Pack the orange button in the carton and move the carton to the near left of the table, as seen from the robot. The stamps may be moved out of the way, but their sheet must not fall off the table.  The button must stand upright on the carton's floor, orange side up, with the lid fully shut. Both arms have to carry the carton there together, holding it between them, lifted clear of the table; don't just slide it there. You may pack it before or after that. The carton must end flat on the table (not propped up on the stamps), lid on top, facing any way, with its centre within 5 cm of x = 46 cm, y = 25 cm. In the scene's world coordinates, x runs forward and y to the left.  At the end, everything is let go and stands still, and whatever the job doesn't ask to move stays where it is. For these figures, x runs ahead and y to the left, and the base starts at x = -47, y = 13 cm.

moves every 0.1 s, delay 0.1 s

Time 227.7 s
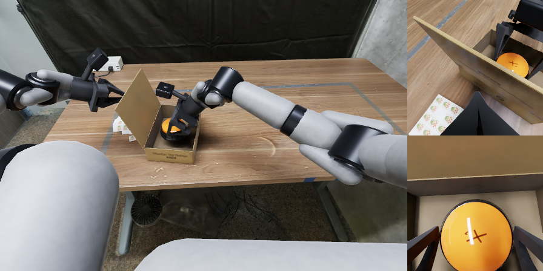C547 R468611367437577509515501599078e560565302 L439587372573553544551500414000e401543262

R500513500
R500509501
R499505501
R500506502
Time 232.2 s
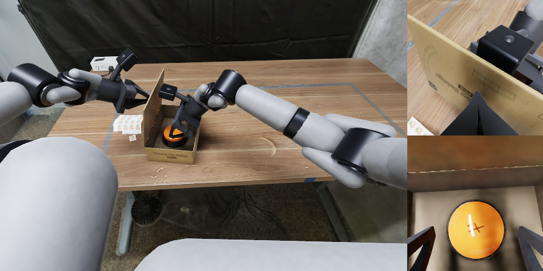C547 R471609367437577510516500599088e563565301 L459587368571557542551499414000e401545263

R522474499500500503500 L533508498499501502500
R527480498500501504500 L530512497499501502500
R532484495500501506500 L524515500500500504500
R535485496501502506500 L525517499500500503500
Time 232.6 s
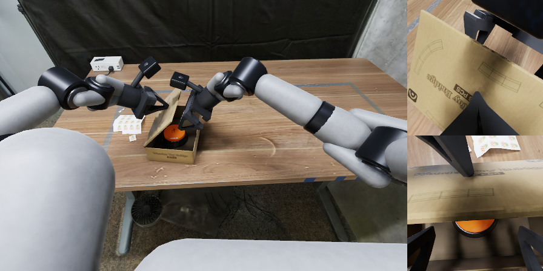C547 R481600366433573513517499598088e573564298 L470593367569561540551499414000e404552267

R537491496500502505500 L522521499499500502500
R534488494500501507500 L518523500500500503500
R534486496501502507500 L516525501500500503500
R535488495500502506500 L509517502
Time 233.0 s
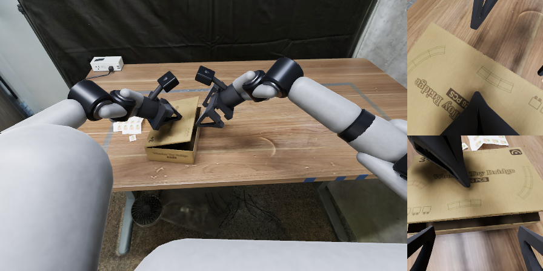C547 R495597365428567516521499598088e585565291 L478603365567564538550500413000e407559269

R534488493500501506500 L502510503
R534487494501501506500 L498507503
R520493495500500503500 L497510503
R506497496 L500513502
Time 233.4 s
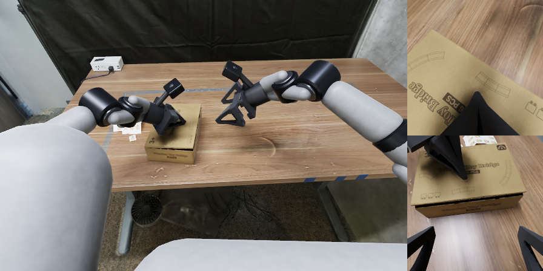C547 R508594364425563520525499597088e594566284 L479606366566564539550501413000e408562270

R497496496 L501516500
R497496497 L500516500
R497496497 L499514499
R497496497 L498513498
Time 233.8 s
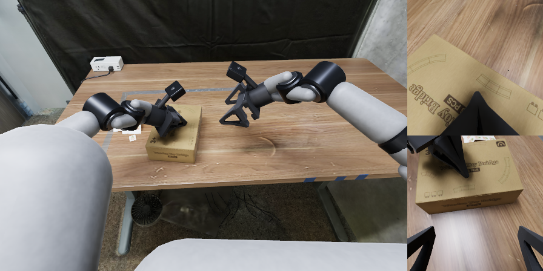C547 R508594364425563519524500597088e595565283 L480608367567563540549502413000e409563270

R497496498 L492499498497499501500
R498497498 L487484498497499501500
R498497499 L486479499
L483474501501500500510
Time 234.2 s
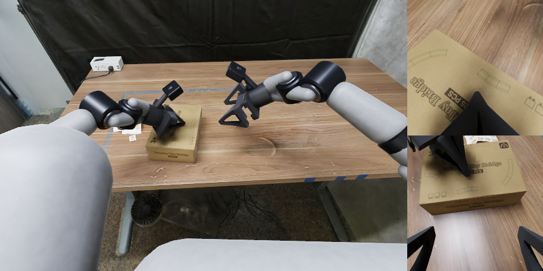C547 R507593363424562518523500597088e595565283 L477607366566564539551500414000e408561269

L483472501501501499510
L478478502501501499529
L479487501501501498522
L477490502501500498533
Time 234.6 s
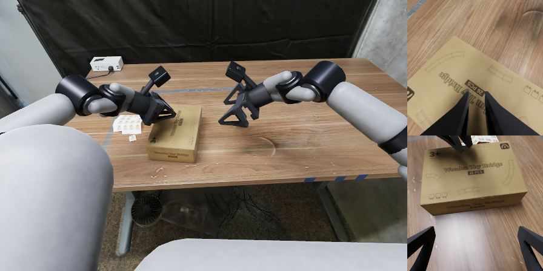C547 R507593363424562518523500597088e595565283 L470596368568561540550501413027e404553267

L474495502500499498522
L477495501501500498533
L480495501501500498522
L484497500500500498513
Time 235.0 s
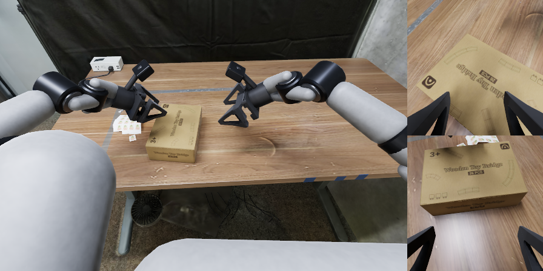C547 R507593363424562518523500597088e595565283 L461593369569559541550501414068e402549265

L490498500
L492498501500500499521
L493497501500500499520
L490497501500500499512
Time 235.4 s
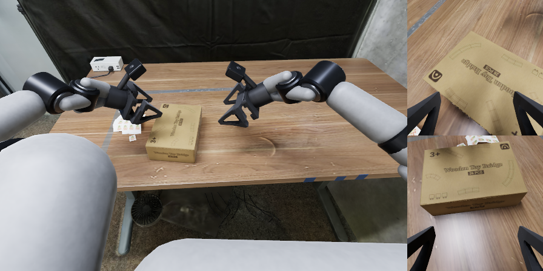C547 R507593363424562518523500597088e595565283 L458593369570558541551500414087e402548264

L491496501
L491497501
L492496501
L494497501501500499500
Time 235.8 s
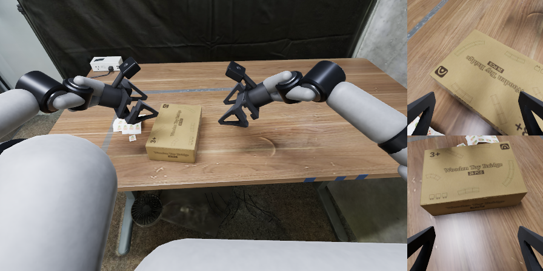C547 R507593363424562518523500597088e595565283 L455592369570558541550500414088e401547264

L496498500
hold
Le500504499
L499498501e500505500
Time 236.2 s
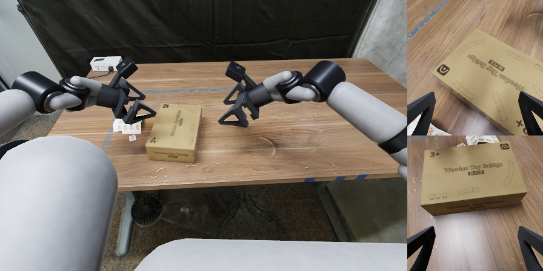C547 R507593363424562518523500597088e595565283 L453591370570557542551501414088e401546263

hold
L501502499
hold
hold
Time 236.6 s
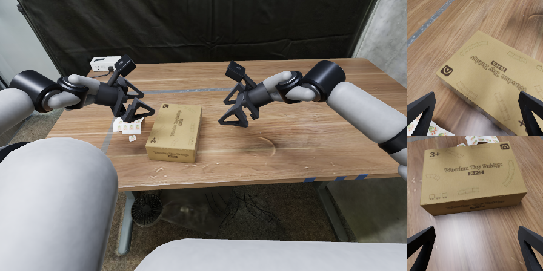C547 R507593363424562518523500597088e595565283 L453591370571557542551501414088e401547263

hold
hold
hold
hold
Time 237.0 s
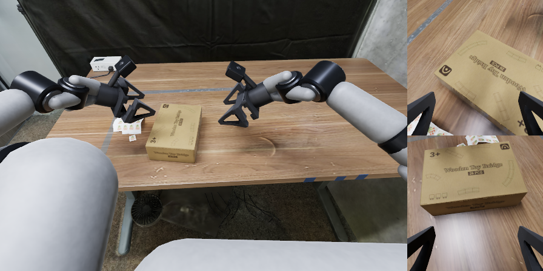C547 R507593363424562518523500597088e595565283 L454591370571557542551500414088e401547263

hold
hold
hold
hold
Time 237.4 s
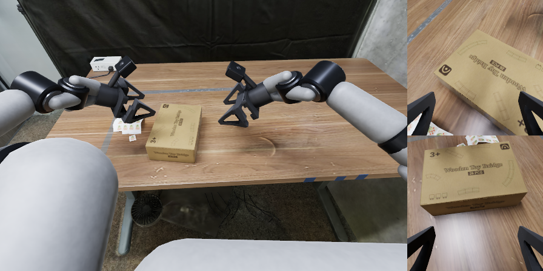C547 R507593363424562518523500597088e595565283 L454591370571557542551500414088e401547263

hold
hold
hold
hold
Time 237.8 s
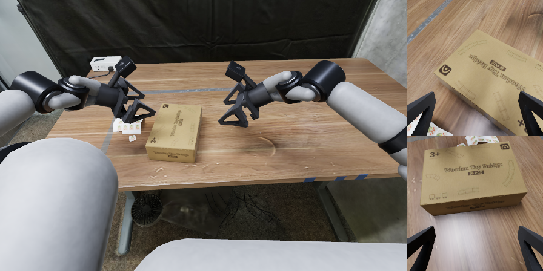C547 R507593363424562518523500597088e595565283 L454591370571557542551500414088e401547263

hold
hold
hold
hold
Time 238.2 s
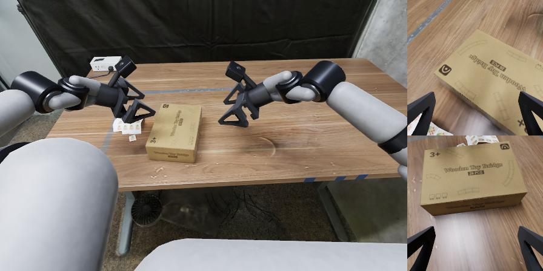C547 R507593363424562518523500597088e595565283 L454591370571557542551500414088e401547263

done
